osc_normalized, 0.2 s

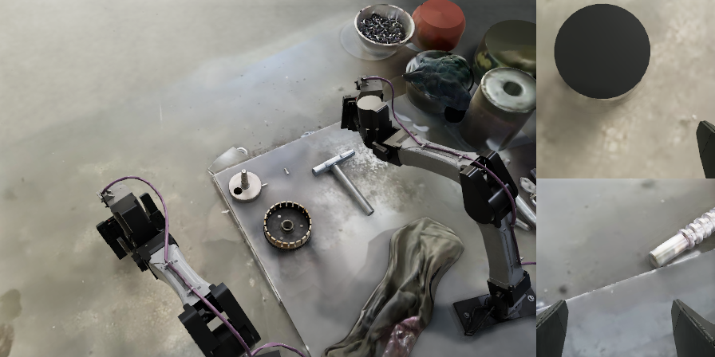R 587 -134 152, 95 -11 -31, -12 -99 -1, 56. L 375 511 134, 71 35 -61, 44 -90 -1, 86. Camera -193 311 1219, 50 -13 -86, -24 -97 0

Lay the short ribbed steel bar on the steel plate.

[0.170, -0.103, -0.070, -0.002, -0.013, -0.092, -0.31, 0.000, 0.000, 0.000, 0.000, 0.000, 0.000, -0.99]
